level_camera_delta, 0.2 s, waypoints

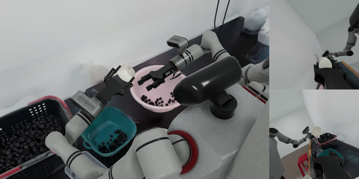R 42 780 737, -81 18 -55, -45 40 80, 62. L -36 694 703, 62 -23 75, 76 38 -52, 57. Camera 1074, 0 74 67, 100 0 0

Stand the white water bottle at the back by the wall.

R613651405562463494501 L500500500500500501485
